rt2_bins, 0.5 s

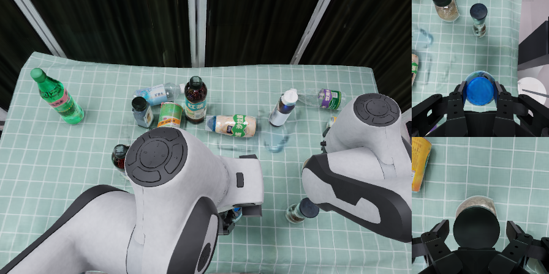R 455 -326 92, 1 -17 -98, -100 -5 0, 82. L 319 -53 240, 2 -35 -94, -100 -5 0, 37. Camera 218 15 844, 37 -2 -93, 4 -100 4

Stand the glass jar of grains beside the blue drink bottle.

0 128 128 137 128 128 128 192 132 83 105 128 128 128 254
